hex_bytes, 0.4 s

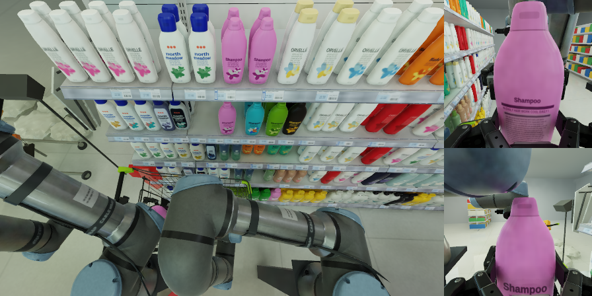R -261 735 142, -99 2 17, 17 0 99, 79. L -250 775 140, 97 19 -17, -17 0 -99, 76. Camera 755, -2 85 52, 100 2 0

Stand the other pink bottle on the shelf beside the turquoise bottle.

80780D7F77F57F980190180080080080080080097D
